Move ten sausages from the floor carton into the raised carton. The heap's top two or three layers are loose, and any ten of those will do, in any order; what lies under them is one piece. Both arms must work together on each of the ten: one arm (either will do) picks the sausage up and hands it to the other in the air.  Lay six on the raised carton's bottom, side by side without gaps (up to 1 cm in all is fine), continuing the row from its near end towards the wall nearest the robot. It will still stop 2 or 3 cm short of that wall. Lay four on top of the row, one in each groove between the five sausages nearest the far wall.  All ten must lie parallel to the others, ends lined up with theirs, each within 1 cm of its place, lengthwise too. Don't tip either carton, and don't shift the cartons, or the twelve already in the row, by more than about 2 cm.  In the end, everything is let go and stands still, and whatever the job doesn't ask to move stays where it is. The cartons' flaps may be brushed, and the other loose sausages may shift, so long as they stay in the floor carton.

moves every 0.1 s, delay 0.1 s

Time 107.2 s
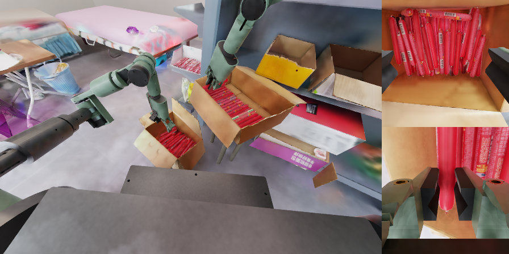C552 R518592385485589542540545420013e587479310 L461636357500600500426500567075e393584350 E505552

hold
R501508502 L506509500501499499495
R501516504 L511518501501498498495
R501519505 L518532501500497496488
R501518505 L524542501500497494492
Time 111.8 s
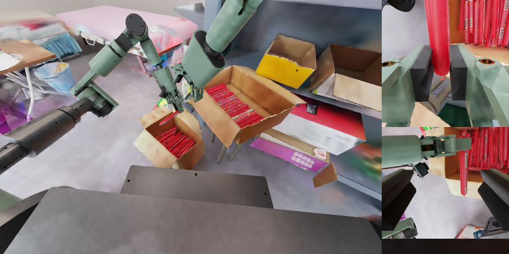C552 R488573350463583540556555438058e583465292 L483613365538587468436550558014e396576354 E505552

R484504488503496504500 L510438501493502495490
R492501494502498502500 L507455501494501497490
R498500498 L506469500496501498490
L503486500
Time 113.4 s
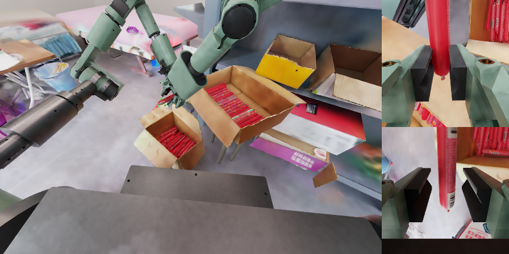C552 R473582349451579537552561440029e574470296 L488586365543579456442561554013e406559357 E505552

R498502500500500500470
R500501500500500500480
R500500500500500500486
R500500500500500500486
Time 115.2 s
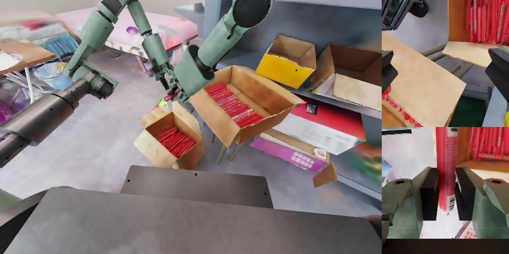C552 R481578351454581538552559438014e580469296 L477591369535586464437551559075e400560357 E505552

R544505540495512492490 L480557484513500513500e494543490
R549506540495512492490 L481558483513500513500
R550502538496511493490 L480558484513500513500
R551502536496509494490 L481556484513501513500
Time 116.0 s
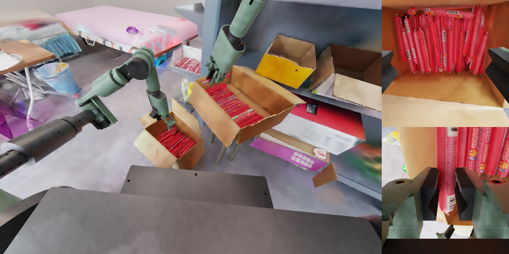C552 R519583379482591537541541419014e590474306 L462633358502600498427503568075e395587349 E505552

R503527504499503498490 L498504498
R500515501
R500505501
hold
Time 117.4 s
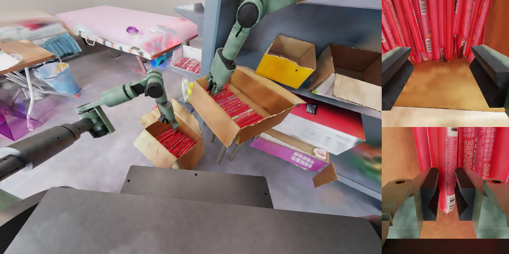C552 R520599383487593536539538416014e584481313 L468657375507599507429500570051e393594345 E505552

L513554532502500498500
R500500500500500500514 L511541523
R500501500500500500511 L507529516e507498501
R500501500500500500509 L504514507e503495503
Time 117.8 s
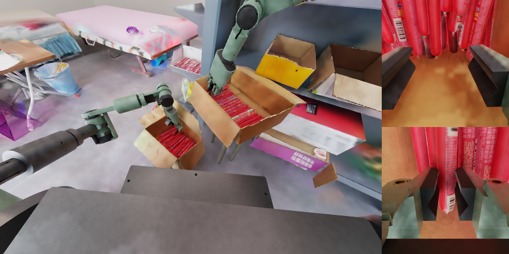C552 R520600384487593536540538416017e584482313 L472676387509599509429500571050e397599342 E505552

L500503502
L500500501
hold
hold
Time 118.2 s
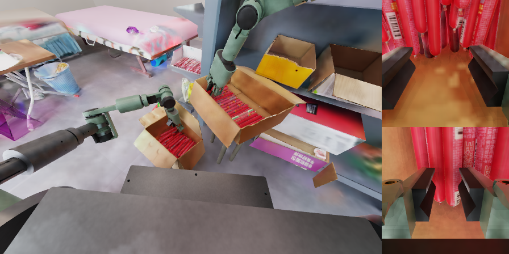C552 R520600384487593536540538416022e584482313 L473679388509599509429500571050e398598343 E505552

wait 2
R500490498 L502510499501501500479
R501481496 L504521498501501500480
R509467496497501497514 L504527498500500500487
R517456496493502493514 L505528499e505502498
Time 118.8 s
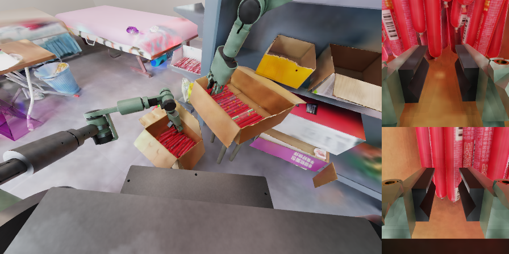C552 R522595383488593535540536416024e584481312 L474683388510599510430500571025e398599342 E505552

R528457501489502488538 L503522500e503497502
R537463504486502484530 L501515500
R530476503488503487532 L500507501
R519485502492502492516
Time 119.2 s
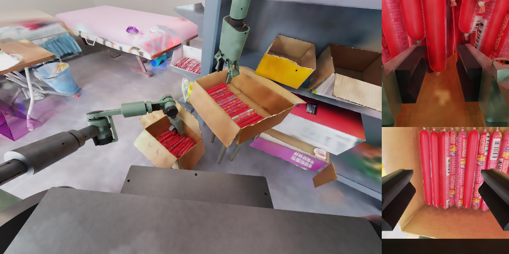C552 R533579383504598522543518411058e582481312 L475691388510599510430500571028e400600342 E505552

R509494500496500496509 Le499494504
R502499500 Le499494504
hold
hold
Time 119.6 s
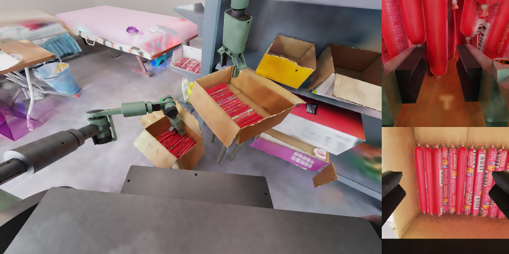C552 R538575384512598515542509410073e578485315 L475692387509599510430500571028e400599342 E505552

hold
hold
L501501500
L501502500
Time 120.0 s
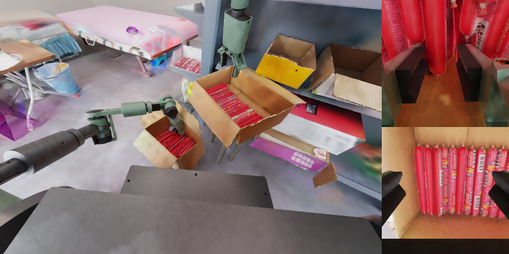C552 R538575384512598515542508410073e578485315 L475692388510599510430500571028e400599342 E505552

L501502500
L500502500e500492505
L500503500e500491506
L500501501
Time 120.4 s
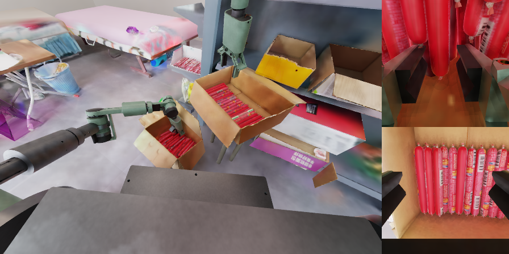C552 R538575384512598515542508410073e578485315 L476693387510599510430500571028e400597343 E505552

L500502501
L500503500
L500502500
L500500500
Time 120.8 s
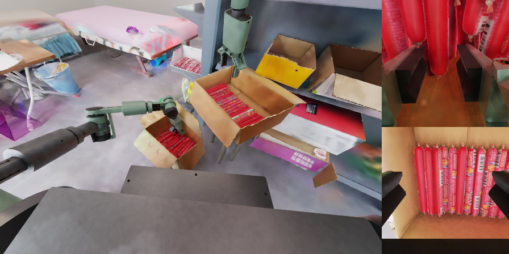C552 R538575384512598515542508410073e578485315 L476693387510599510430500571028e400596344 E505552

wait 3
L500501500500500500495
L500501500500500500495
L500500500500500500495
L501500500500500500495
L501501500500500500495
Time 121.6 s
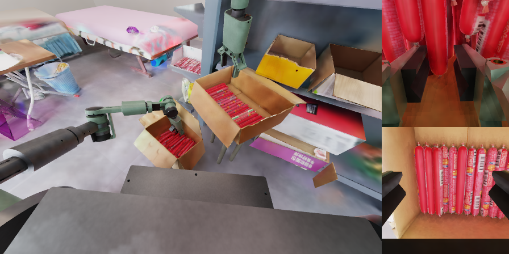C552 R538575384512598515542508410073e578485315 L476693388510599510430499571023e400596344 E505552

L500501500500500500495
L500500500500500500495
L500500500500500500495
L500501500500500500495
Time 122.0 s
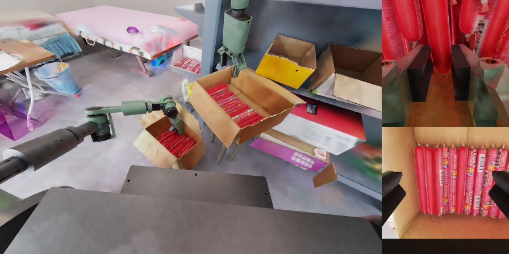C552 R538575384512598515542508410073e578485315 L475693388510599511430499571017e400596344 E505552

L500501500500500500495
L501500499500500500495
L500500499500500500507
hold
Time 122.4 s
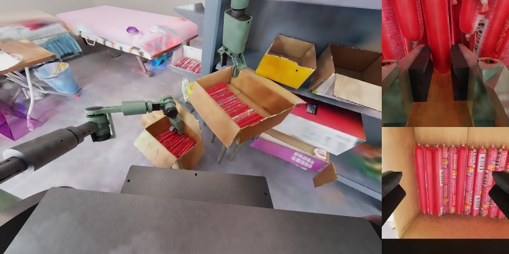C552 R538575384512598515542508410073e578485315 L475693388510599511430499571016e400596344 E505552

hold
hold
R493499495501499501500 L499490498
R486497490502498503500 L497480496501500499500
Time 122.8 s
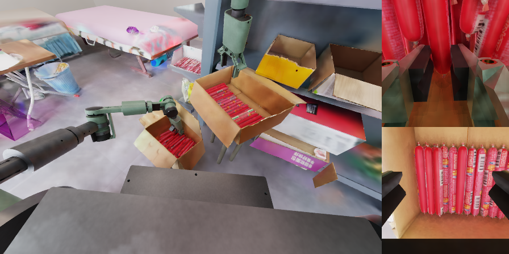C552 R538575384512598515542508410073e578485315 L476693388510599511430499571015e400596344 E505552

R475494483505495506495 L496462491499499497500
R468492478507493508495 L495446488498499496500
R462490473507491510490e517477480 L498437484495499494500
R460491472508491510493e517480481 L501435481492500493500
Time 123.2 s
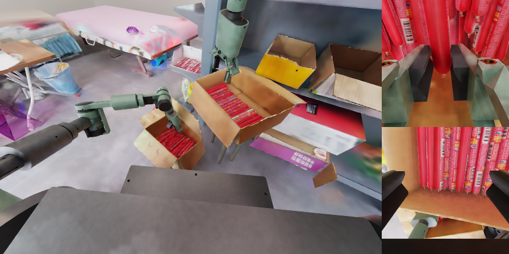C552 R526574375501598522549519415068e581477308 L475675382514599507429505571015e392591347 E505552

R459493471508491510493 L503433481492500492500
R458495471508491510500 L504433481491499492500
R459498471508491510500 L506433484491499492500
R459500470509491510500 L508432486491500492500
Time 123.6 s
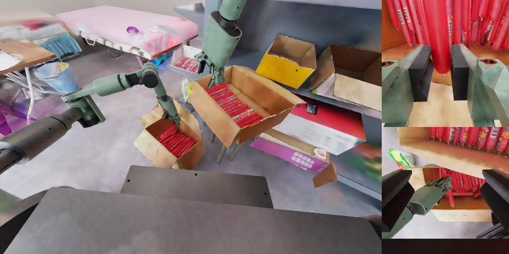C552 R508572363483593532555536424060e586470300 L476648374526597495430522568015e385581351 E505552

R458503471509491510500 L510431488490500491500
R458504471508491510500 L513431490490500490500
R462506472507491509500 L515431493490500490500
R466507474507492508500 L516431495489500491500
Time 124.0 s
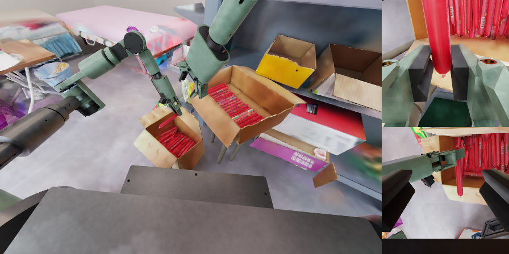C552 R492572353467586539556551435060e584465293 L481622369537591482434539564015e384572354 E505552

R475505481505494506500e482494481 L515433495490499491500e517482506
R483504488504496503500 L515436494490500491500e518485505
R492502495 L512454495493500493500
R498501498 L508468497495500495500
